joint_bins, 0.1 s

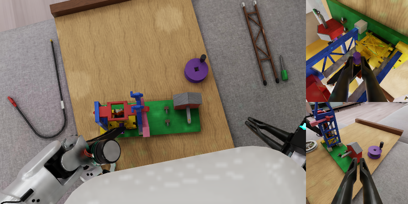R joints -36 -82 92 -22 57 -10 -39, 209 -187 152, 72 64 -26, 66 -75 0, 4. L joints -40 50 -68 -7 72 -13 -16, 256 72 90, 39 -68 -61, 10 70 -71, 11. Camera 163 17 781, 19 -4 -98, -20 -98 0

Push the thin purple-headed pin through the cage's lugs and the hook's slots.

128 129 128 129 131 127 129 109 128 128 128 128 128 128 128 162
